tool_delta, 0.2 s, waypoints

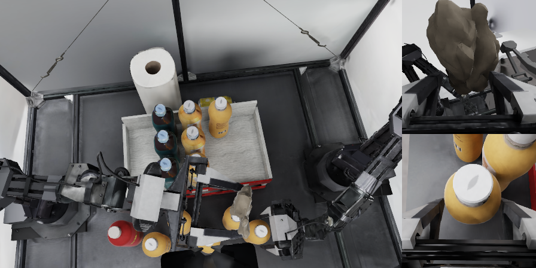R 154 912 37, -65 75 -6, -10 -1 99, 69. L 58 501 51, 99 1 -14, -14 10 -99, 57. Camera 1062, -2 94 34, 100 2 0

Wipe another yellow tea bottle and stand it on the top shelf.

R499503506499500501501 L500500500500500500459
